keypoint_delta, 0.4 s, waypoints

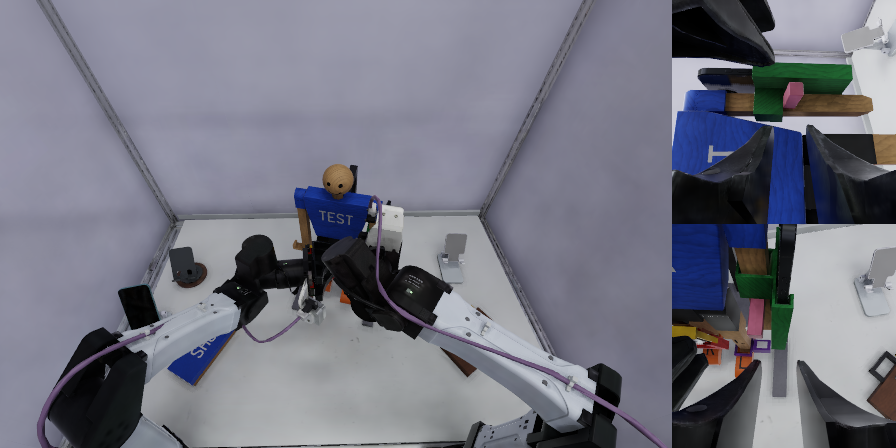R 85 513 398, 21 34 92, 97 -1 -23, 28. L 16 540 423, 99 2 12, -1 100 -8, 23. Camera 836, 0 72 69, 100 0 0

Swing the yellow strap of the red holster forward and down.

R501497499497496502506497499 L500498500500498500500507500
